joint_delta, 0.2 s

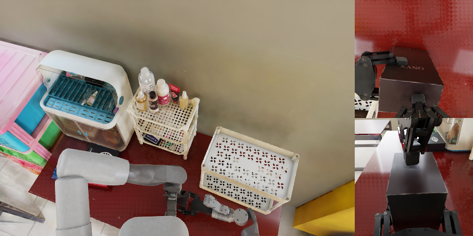R joints -21 30 -12 -96 14 -15 54, 283 -58 105, 31 93 -18, 95 -32 -1, 63. L joints -110 7 122 -104 -12 -7 -58, 290 -24 166, -3 0 -100, 10 100 0, 0. Camera 34 -49 1290, 50 1 -87, -1 -100 -2

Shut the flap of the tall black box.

R500500500500500500500459 L493503495496492498494500
